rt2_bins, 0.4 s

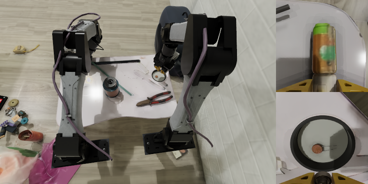R 355 -215 59, -1 0 -100, -74 -67 1, 14. L 473 222 16, -10 63 -77, 99 14 -1, 21. Camera -22 -4 650, 40 -11 -91, -13 -99 7

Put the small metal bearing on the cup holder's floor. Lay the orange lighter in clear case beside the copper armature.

0 131 126 122 128 127 128 255 128 128 127 128 130 128 142
